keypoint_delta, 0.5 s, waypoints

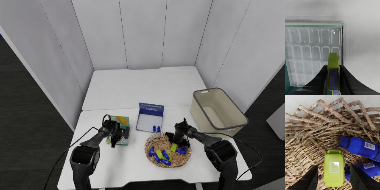R 196 929 429, -3 100 2, 85 4 -52, 43. L -194 911 466, 2 99 14, -12 14 -98, 14. Camera 994, -2 72 69, 100 3 0

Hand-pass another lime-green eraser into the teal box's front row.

R500516501495499504502500499 L499527500502498514498502486
